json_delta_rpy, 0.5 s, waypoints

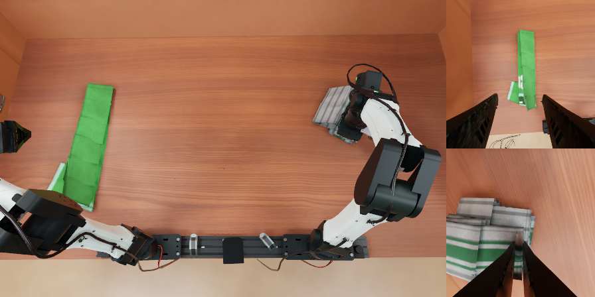R 356 -376 62, 13 -23 -96, -88 42 -22, 12. L 257 513 288, 45 -4 -89, -7 -100 1, 62. Camera 12 12 890, 32 1 -95, 0 -100 -1

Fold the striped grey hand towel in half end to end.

{"right": {"position": {"x": 5.3, "y": 4.4, "z": 34.4}, "rotation": {"roll": -0.1, "pitch": 0.4, "yaw": 0.0}, "grip": 0.00}, "left": {"position": {"x": 0.1, "y": 0.1, "z": 0.2}, "rotation": {"roll": -0.2, "pitch": -0.6, "yaw": -0.2}, "grip": 0.68}}
